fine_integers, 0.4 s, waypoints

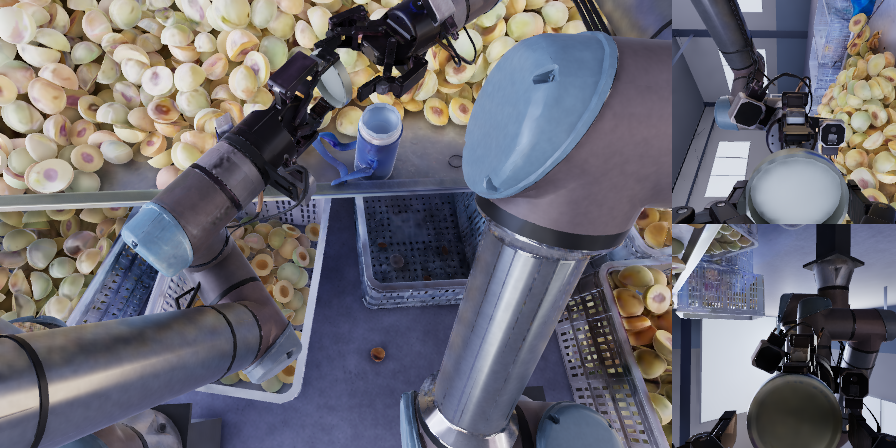R 475 -31 346, -60 80 0, -80 -60 0, 88. L 467 -24 345, 77 -64 -1, 0 1 -100, 79. Camera 75 -2 760, 40 -4 -92, -5 -100 3
47455,-3098,34553,-16600,8318,16686,8758,46736,-2377,34527,-7950,17089,-16955,7855

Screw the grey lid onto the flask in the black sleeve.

46800,-2386,34672,-16627,8320,16660,8760,46741,-2370,34523,-7950,17085,-16975,3834
